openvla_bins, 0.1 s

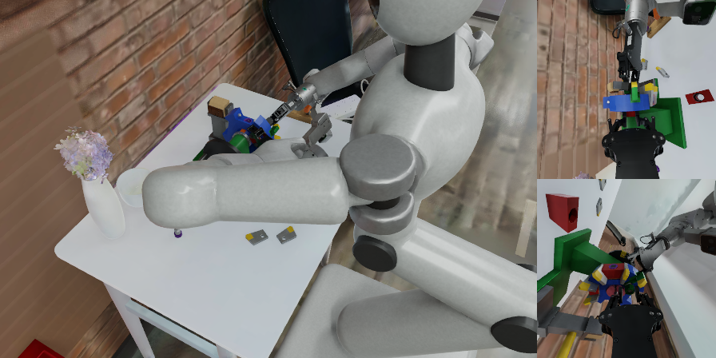R -4 -146 1248, -59 53 -60, 46 -39 -80, 28. L -30 -100 1196, -43 -30 85, 44 75 49, 20. Camera 983, 0 -68 -73

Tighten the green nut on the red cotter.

128 128 127 128 127 129 0 128 128 128 128 128 128 54
